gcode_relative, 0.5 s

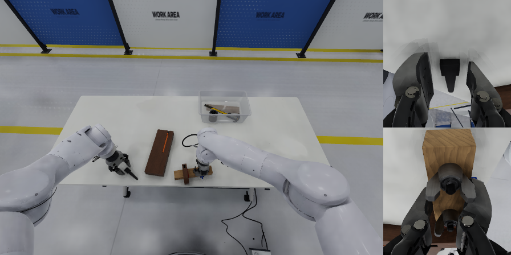R 438 -18 48, -3 8 -100, -99 -17 2, 37. L 450 360 12, -16 -21 -97, 81 -59 -1, 37. Camera 174 14 808, 56 2 -83, 3 -100 -1

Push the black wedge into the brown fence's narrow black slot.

T1 G91 G1 X0.0 Y0.0 Z0.0 A0.0 B0.0 C0.0 S0.0
T2 G91 G1 X0.0 Y0.1 Z0.8 A0.1 B0.1 C0.1 S0.0
